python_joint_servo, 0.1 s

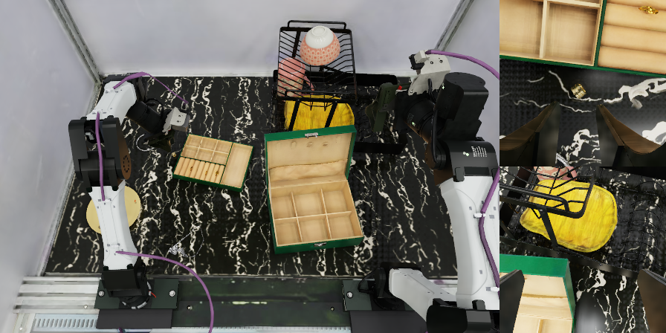R joints -2 61 73 -34 -15 -2, 325 -273 346, 90 23 -37, 23 -97 -5, 84. L joints 3 131 109 -75 34 102, 422 268 59, -7 -56 -82, -99 11 1, 27. Camera -173 8 942, 51 2 -86, 1 -100 -2
right.servo_j([-0.033, 1.060, 1.268, -0.597, -0.261, -0.041])
right.gripper.move(0.084)
left.servo_j([0.057, 2.280, 1.896, -1.316, 0.595, 1.774])
left.gripper.move(0.027)

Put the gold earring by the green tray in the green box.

left.servo_j([0.057, 2.288, 1.839, -1.239, 0.601, 1.749])
